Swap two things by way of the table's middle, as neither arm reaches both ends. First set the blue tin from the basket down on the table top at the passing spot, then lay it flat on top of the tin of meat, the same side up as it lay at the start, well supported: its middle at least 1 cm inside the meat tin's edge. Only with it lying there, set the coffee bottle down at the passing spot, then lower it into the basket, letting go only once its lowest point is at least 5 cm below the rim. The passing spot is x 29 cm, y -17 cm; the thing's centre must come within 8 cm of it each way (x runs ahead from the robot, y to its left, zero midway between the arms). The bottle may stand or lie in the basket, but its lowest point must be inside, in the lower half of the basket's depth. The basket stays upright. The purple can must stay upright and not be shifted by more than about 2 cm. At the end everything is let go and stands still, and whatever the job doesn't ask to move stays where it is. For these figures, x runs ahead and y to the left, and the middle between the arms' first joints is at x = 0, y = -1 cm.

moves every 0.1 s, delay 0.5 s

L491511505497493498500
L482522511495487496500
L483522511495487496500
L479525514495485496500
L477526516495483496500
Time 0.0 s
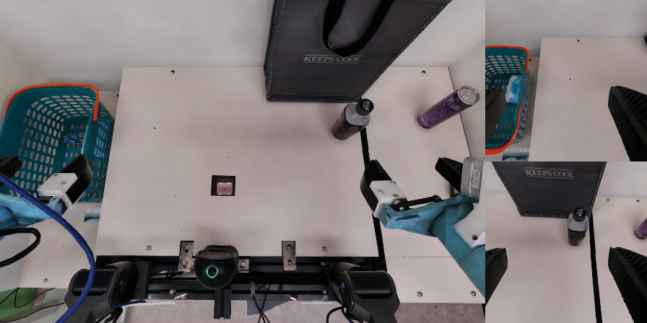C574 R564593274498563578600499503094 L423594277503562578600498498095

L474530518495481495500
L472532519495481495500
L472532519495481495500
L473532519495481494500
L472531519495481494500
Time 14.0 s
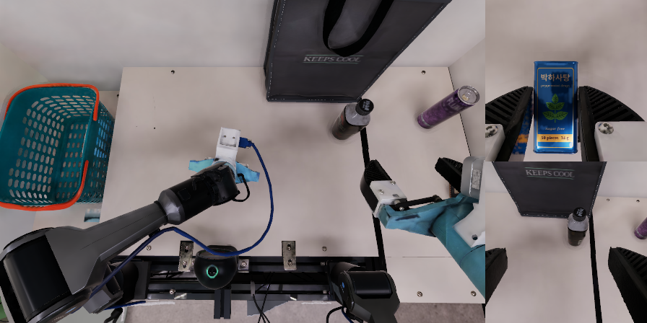C574 R564593274498563578600499503094 L491664293501593537598507480039

L545495495501508493490
L536499496501506493490
L531502497501504493490
L529504498501503493490
L529502498502503492490
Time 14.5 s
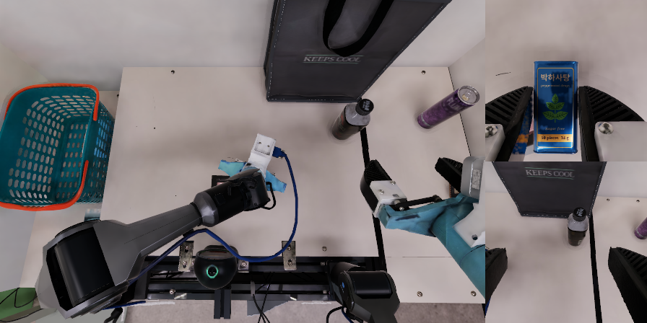C574 R564593274498563578600499503094 L509667290508593536593506463039

L528499499502503492490
L526496500502502492490
L524494501503502492490
L523493501503502492490
L523492502503502492490
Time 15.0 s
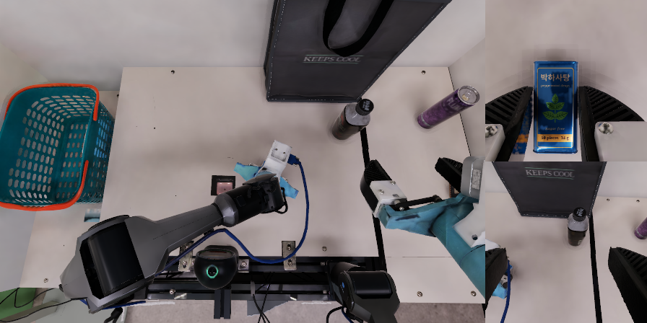C574 R564593274498563578600499503094 L517674288510594534590506457039

L521493501502502493490
L520495500502502494490
L518495500501502494490
L517495500501502494490
L515495500501502494490
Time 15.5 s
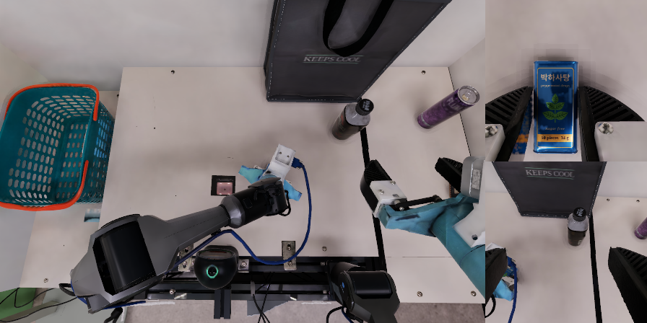C574 R564593274498563578600499503094 L520677288512593535590505456039

L515495499501502495490
L514495499501502495490
L514495499501501495490
L512495499501501496490
L509495499500501497490
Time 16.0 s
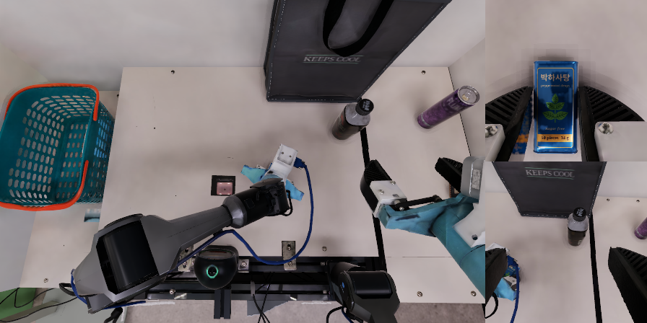C574 R564593274498563578600499503094 L521677288513593535589505455039

L505495500
L503495501
L502496501
L502496500
L501497500
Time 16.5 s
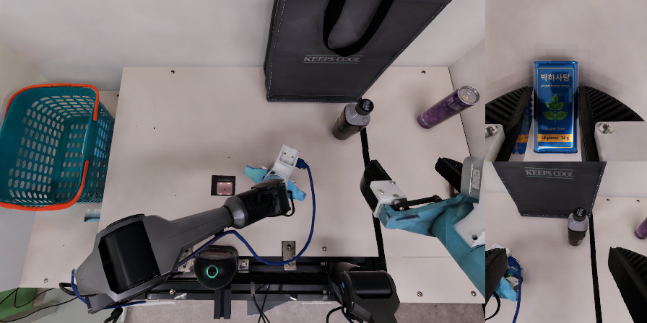C574 R564593274498563578600499503094 L524677288516592536589503454039

L500498501
hold
hold
hold
hold
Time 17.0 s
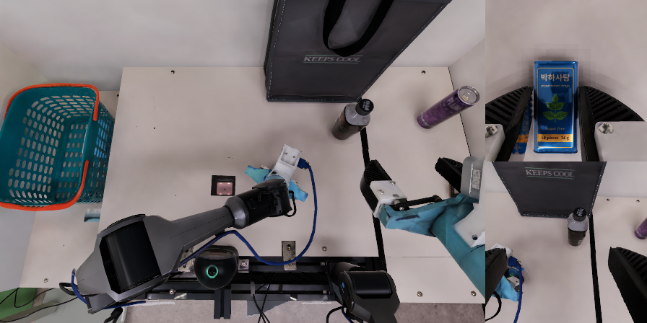C574 R564593274498563578600499503094 L525677288517592536589502454039

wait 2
L499499501501500500528
L500499500500500499528
L500499500500500500525
L499501500500500500506
L499502500
L499502499
L499502499
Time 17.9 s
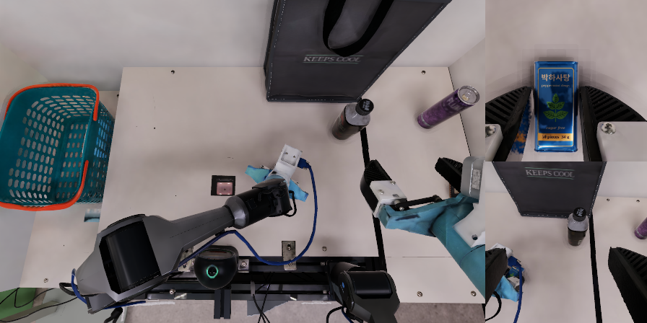C574 R564593274498563578600499503094 L525676288517592536589501454060

L499502499
hold
R496507501499500501500 L496487499
R491514501498500503500 L493472499501501500500
R488520502497500504500 L489460499
R494512503499501503500 L491469499
R495510503499502502495 L482474498500502500500
R493510503499501502495 L473476497500504499500
R491515504497502503500 L465474496501506498500
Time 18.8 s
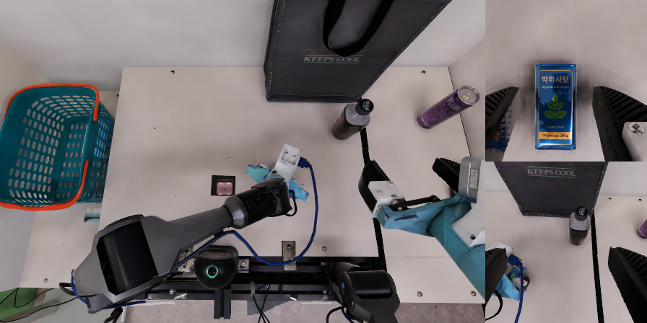C574 R562596274496564576600501505094 L525673288518591536589500454066

R495512503497502502500 L475481498501504498500
R493515504496502502500 L476481498502504497500
R490519505495501502500 L473479497502504497500
R487524505493502502500 L468476495502505497500
R490518505495502501500 L477481497501504498500
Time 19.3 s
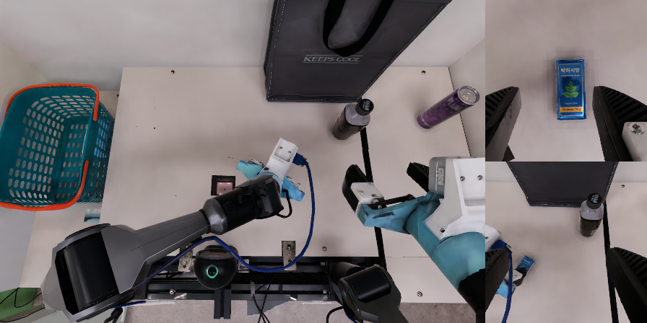C574 R558602274493568573600506504090 L517660287521591536587500450066

R490517506495502501494 L476481497502503498500
R489519506495503501494 L472480497502503498500
R486524506494503501500 L467477495503504497500
R489518505495502501500 L476482497502503498500
R490518505495503500500 L475482497502503498500
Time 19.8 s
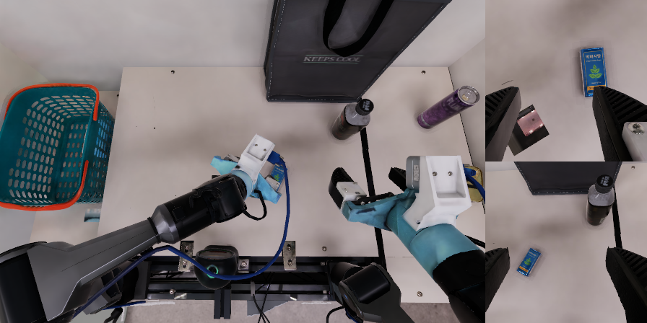C574 R554609274492573568599510501090 L505650286527589538584498445066

R488519506495503500500 L472480496503502498500
R485524505493504500500 L466477494503503498500
R490518505495503500500 L474484495
R490518505495503499495 L473484495502501499500
R488519505495504499495 L470483495502501499500
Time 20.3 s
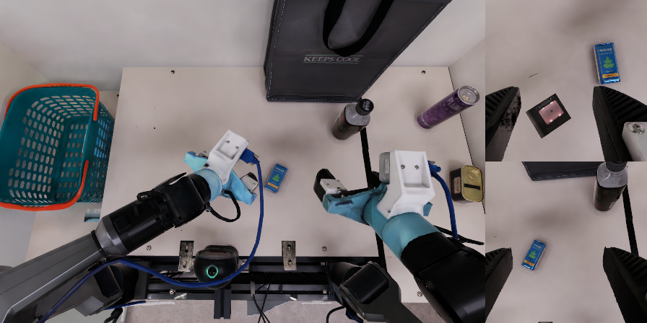C574 R550616275492578562599512497084 L495641286531586540582497442066

R485524505494505499500 L465479494503500499500
R489519505496504499500 L473485495
R490518505496504499500 L473485495502500500505
R489520505496505498500 L471483495503500500505
R487523505496506498500 L466479494504500499500
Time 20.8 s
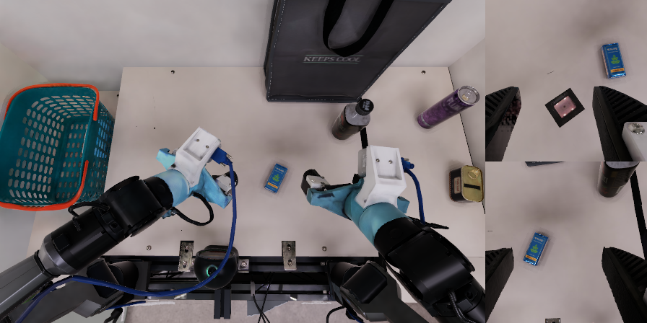C574 R545624276495583555599512491080 L484632285536582544580497440066

R490519504497504498500 L474485494
R487523505496506498494 L486494495
R483529505495508497494 L496501496
R479535506495511497493 L500503497
R478538506495512497500 L500503497
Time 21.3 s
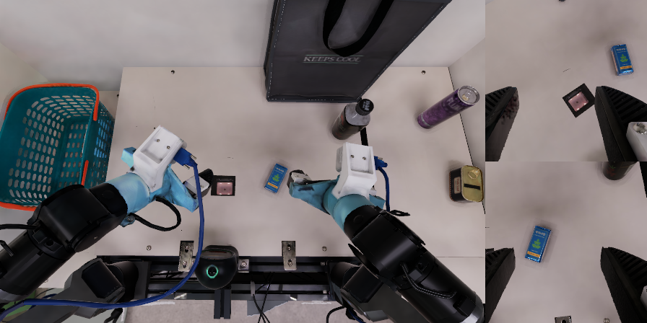C574 R540633277499587549598510483080 L471622284537578550581499441070

R480536506497512497495 L500503497
R482532506498511496500 L500503497
R485525505499509497500 L500503498
R490515505500505498500 L500502499
R491510505501504499500
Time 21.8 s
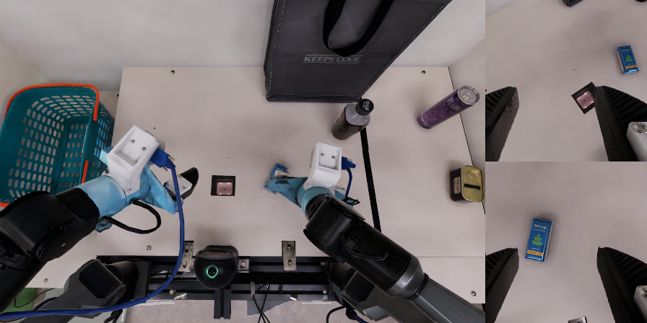C574 R533645278508591541595505471071 L467620284538577552580500441070

R491509506501504498500
R491510505501504498500
R492509505501504498500
R493507504501503499500
R493506505501502499500
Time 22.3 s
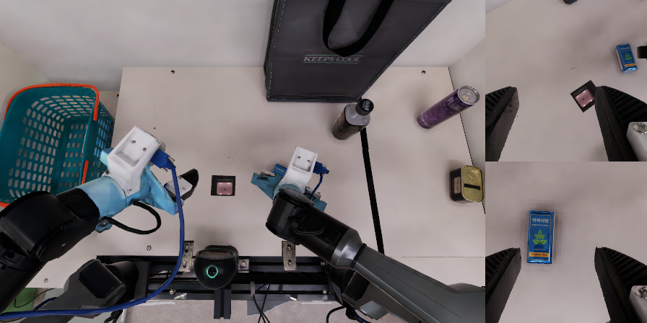C574 R528655278516592536591500459068 L467621283538578550580499441070

R494506505500502499500
R494507504500502498500
R495504504
R497502503
R498500503
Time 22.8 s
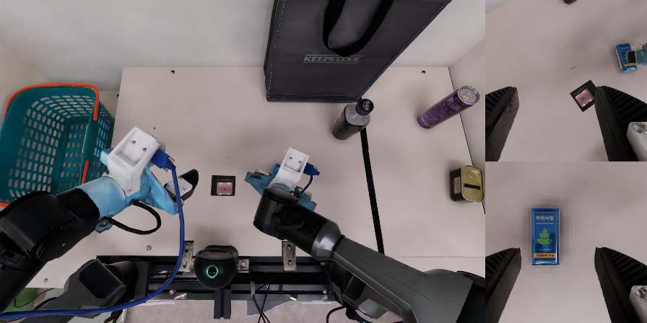C574 R526659279520592535589498454068 L467621283538578550580499441070

R499500503
R499500503
R500499503
R500499502
hold
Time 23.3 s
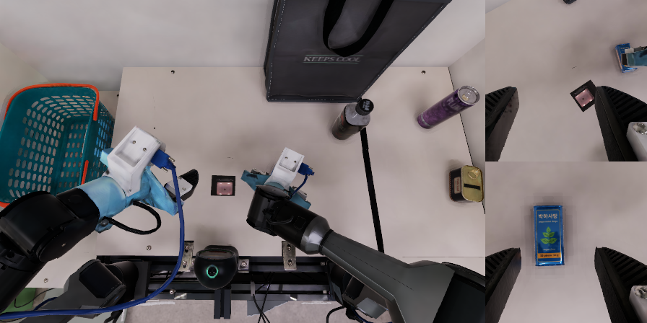C574 R524661279521592534588497452068 L467621283538578550580499440070

hold
hold
hold
R498511506
R496520511500499500500
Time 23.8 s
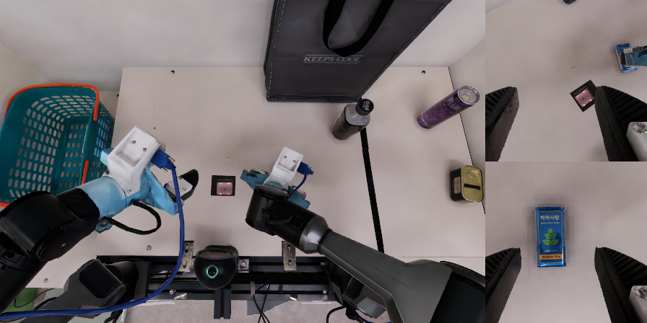C574 R524661280521591535588497453068 L467621283538578550580499440070

R494524513
R497522512
R502520510
R506518507
R506516505
R505513504
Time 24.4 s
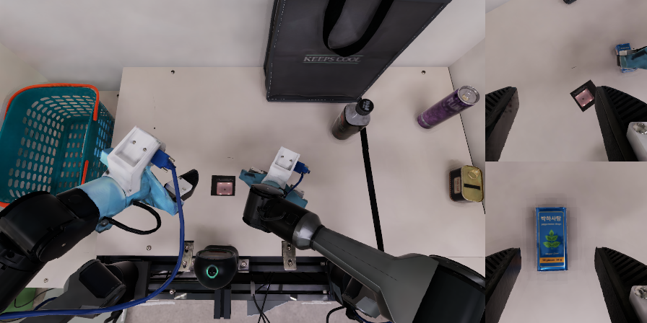C574 R522665282522591535589497454068 L467621283538578550580499440070

R505512503
R505511503500500500500
R505509502
R505509502
R505509502
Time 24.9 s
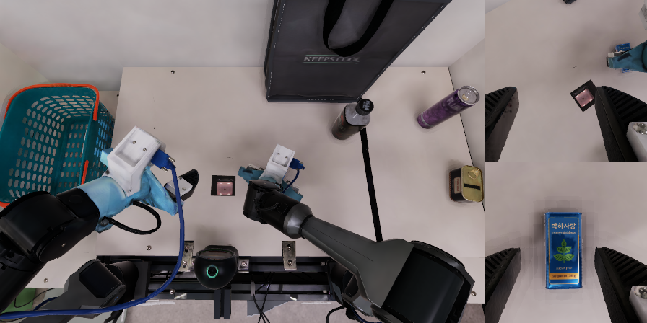C574 R522671285521591536589497455068 L467621283538578550580499440070

R505507501
R505505500
R504504499
R504503499
R504503499
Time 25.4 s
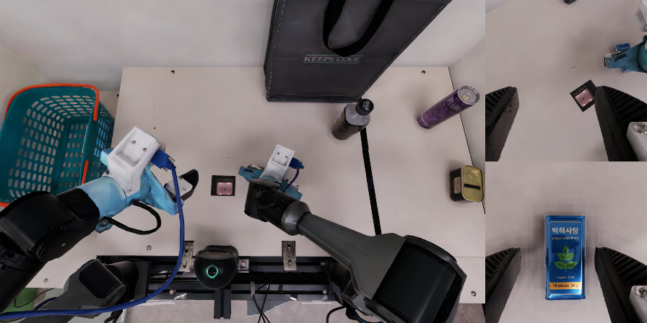C574 R523674287521591536589498455068 L467621283538578550580499440070

R504503499
R502502499
hold
hold
hold
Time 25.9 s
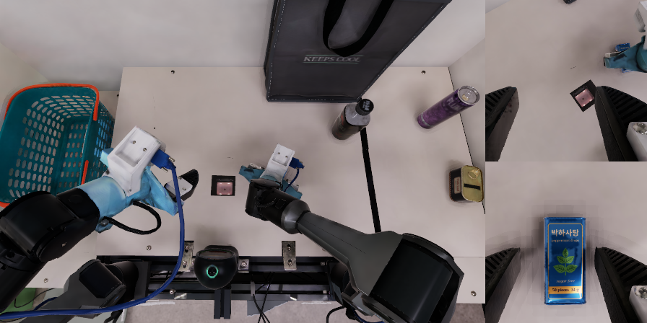C574 R523675287521591536589498455068 L467621283538578550580499440070

R500500500500500500460
R500500500500500500460
R500500500500500500460
R500500500500500500460
R500500500500500500460
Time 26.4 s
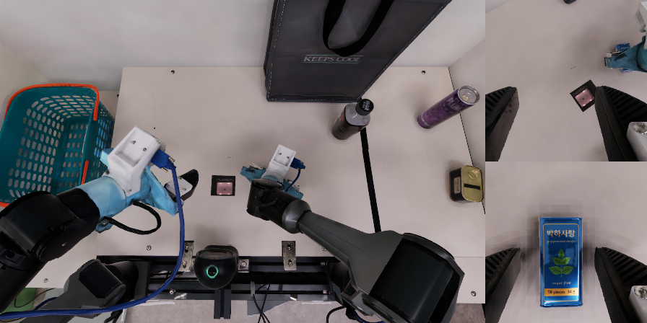C574 R524675287521591536589497455068 L467621283538578550580499440070

R500500500500500500460
R502493500
R504486500
R511476499
R518466498
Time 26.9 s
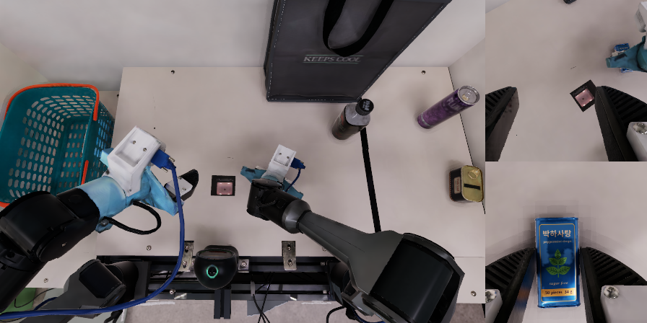C574 R524675287521591536589497455040 L467621283538578550580499440070

R529468498499504500490
R537474496499507500490
R542480495499509500490
R544486494499510500490
R545489494499511500490
R545491494499512500490
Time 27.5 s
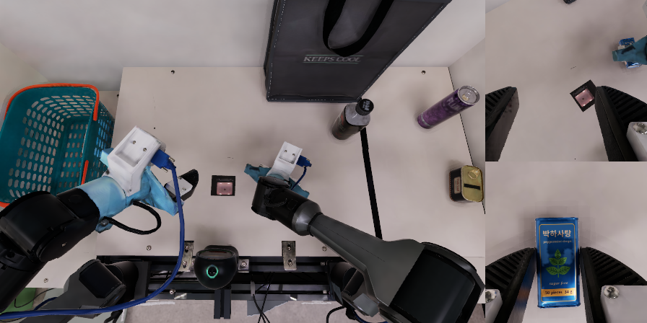C574 R528668287521591536589498454040 L467621283538578550580499440070

R545492494499513500490
R545492494500513500490
R544492494500514501490
R544492494500514501490
R544492494500514500490
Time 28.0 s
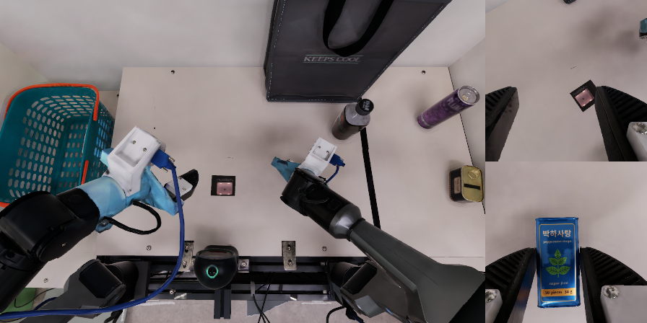C574 R544663286525591532582498442040 L467621283538578550580499440070

R544492494500514500490
R544492494499515500490
R544492494499515500490
R544492494500515501490
R543490496501514501490
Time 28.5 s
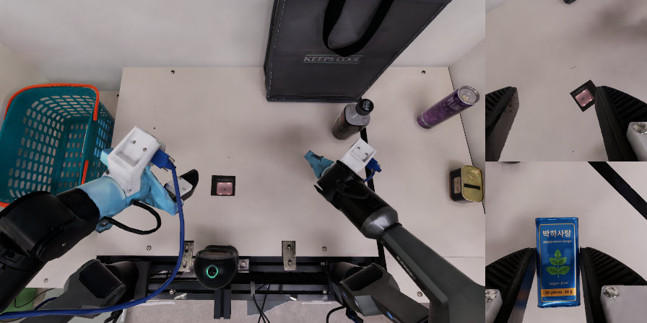C574 R564661285531592525567498426040 L467621283538578550580499440070

R542489498502513501490
R541488501502512500490
R541488502503512500490
R542489502502511500490
R542491501501511501490
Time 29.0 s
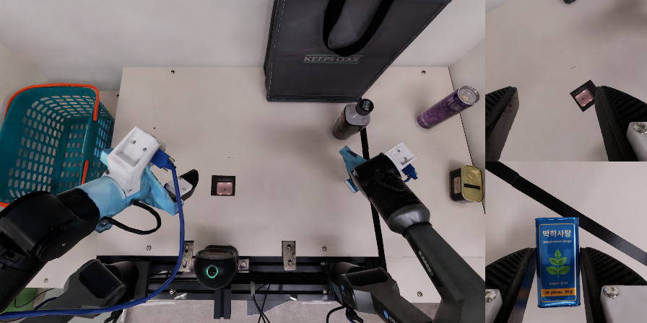C574 R583661281536592515548496413040 L467621283538578550580499440070

R542492502502510501490
R543492503502509500490
R543492504502508500490
R543492504502507500490
R544492504502507500490
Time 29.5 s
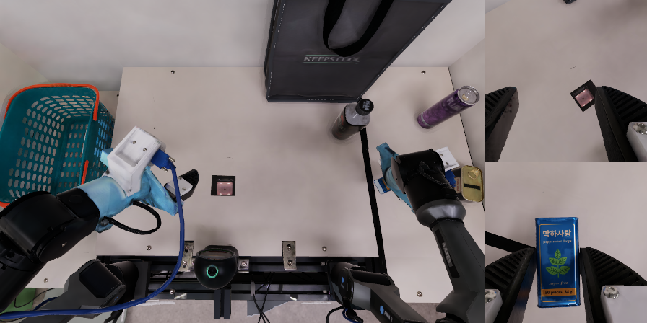C574 R601658279539592508530496405040 L467621283538578550580499440070

R544492504502506500490
R544491504502505499490
R544491504502504499490
R542491504502504499490
R530492505502502499490
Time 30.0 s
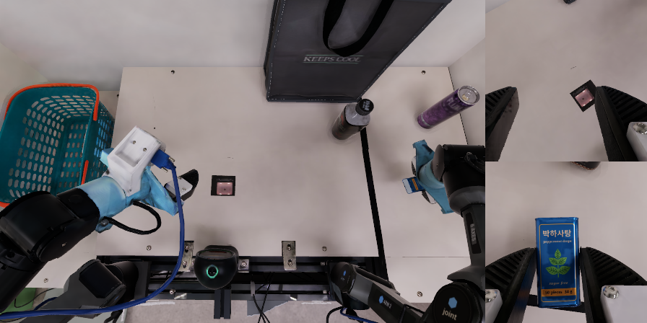C574 R617656278539592503518496402040 L467621283538578550580499440070

R525493505502501499490
R522493504502501499490
R522493504
R519493504
R516494505502500500490
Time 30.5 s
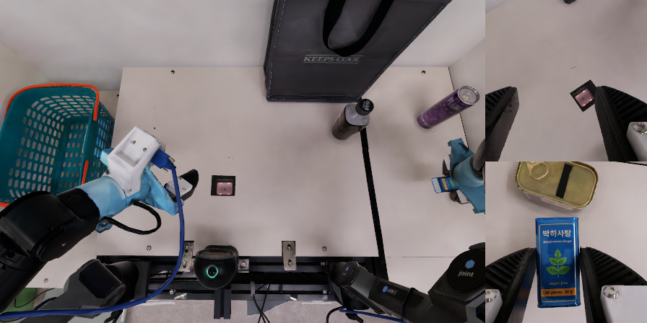C574 R636655278539592499508496400040 L467621283538578550580499440070

R513494505
R511494505502501499490
R510493504
R510493504
R511493503
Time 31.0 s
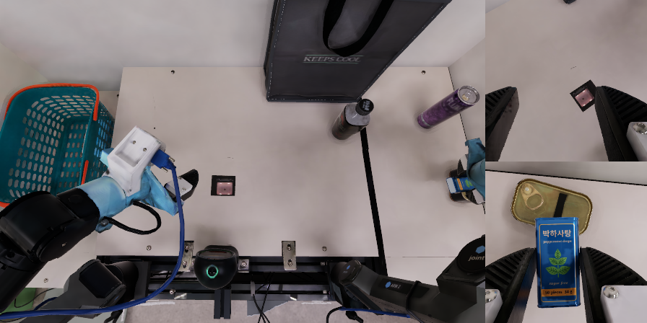C574 R643655277539592499506496400040 L467621283538578550580499440070

R508494503
R504494503
R502495503
R501494503
R501494503
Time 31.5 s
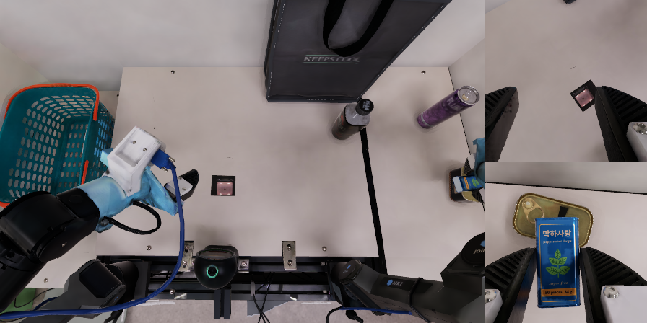C574 R647655278539592499505497400040 L467621283538578550580499440070

R501494504
R501495503
R501497502
hold
hold
hold
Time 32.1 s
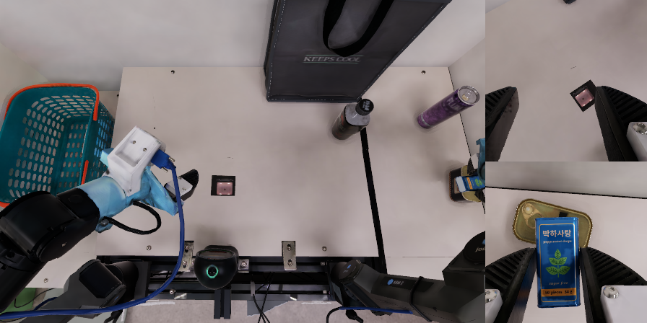C574 R648654278539592500505497400040 L467621283538578550580499440070

hold
R509504502
R517508503
R518509504
R516512504
R513512505
R511512505
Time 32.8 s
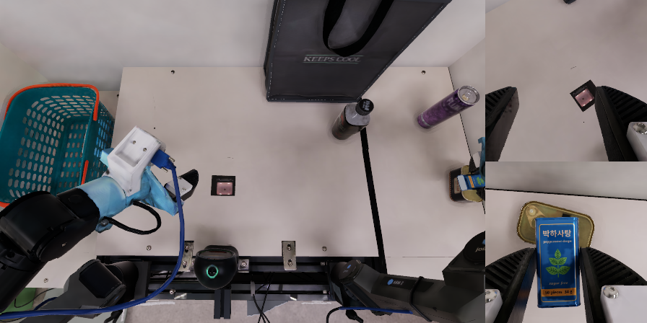C574 R648653279539592500505498400040 L467621283538578550580499440070

R510510505
R509508505
R509507505
R508507504
R507507504
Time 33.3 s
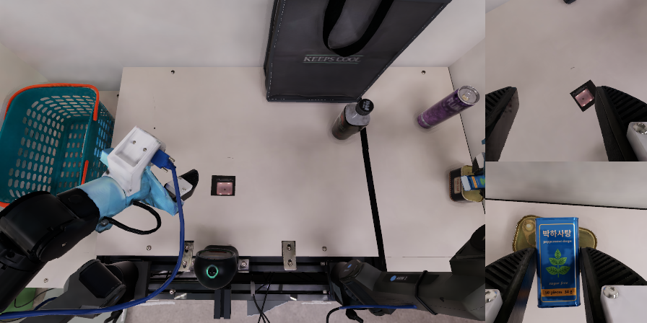C574 R654658279538592499505497400040 L467621283538578550580499440070

R505507503
R504504503
R503502502
R503502501
R502502501
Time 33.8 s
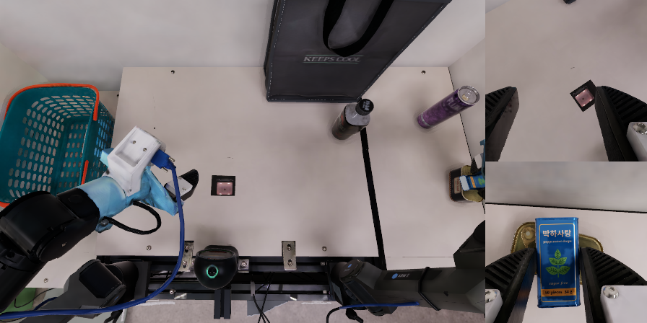C574 R656661279538592499505497400040 L467621283538578550580499440070

R502502501
R502502501
R502502500
R501502499
R500502499
R499502499
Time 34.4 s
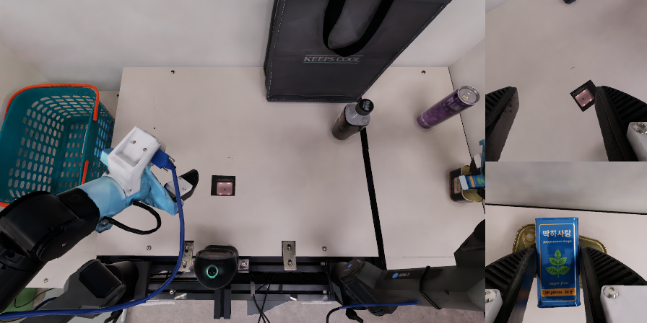C574 R656662280539592500505498400040 L467621283538578550580499440070

hold
hold
hold
hold
R500500500500500500527
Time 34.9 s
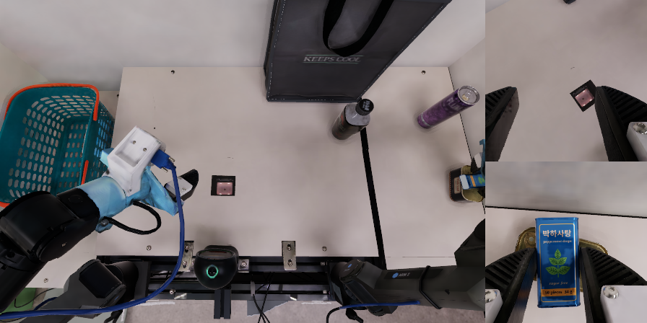C574 R657662280539592500506498400040 L467621283538578550580499440070

R500500500500500500527
R500500500500500500523
R500500500500500500505
hold
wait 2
R500497500
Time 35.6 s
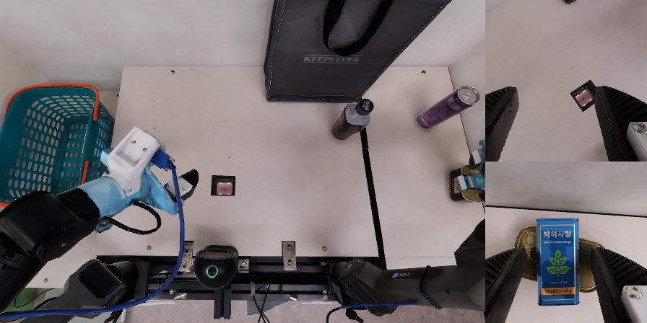C574 R657662280539592500506498400065 L467621283538578550580499440070

R500495500
R490478503500496500500
R481460507501492499500
R469459512502487498500
R461466517504483497500
R456478519504481497500
R455485518503481497500
R456485519503480497500
R456483519504480497500
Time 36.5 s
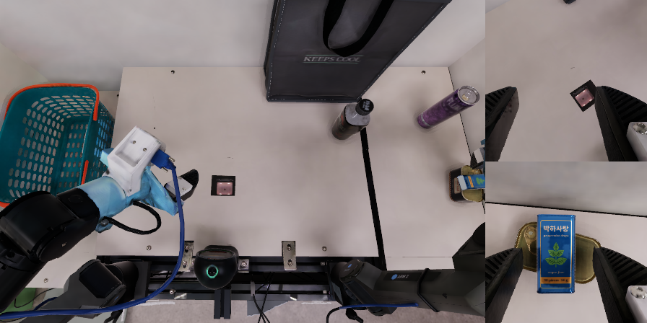C574 R654655281540592502511498401065 L467621283538578550580499440070

R456483519504479497500
R456483519505479496500
R456484519505479496500
R456483518505479496500
R456483518505478497500
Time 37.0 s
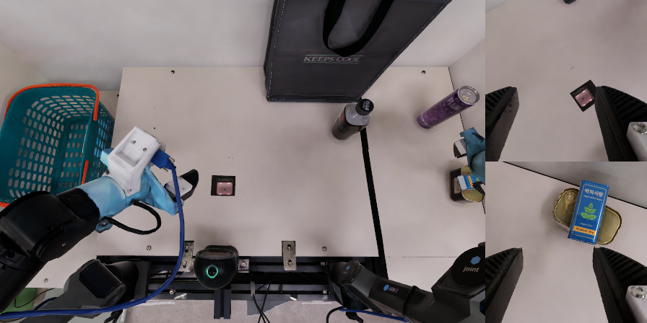C574 R637648287541590516536500407065 L467621283538578550580499440070

R455483518505478497500
R455484518505478497500
R455484518505478496500
R455484518505478496505
R455483517505477496505
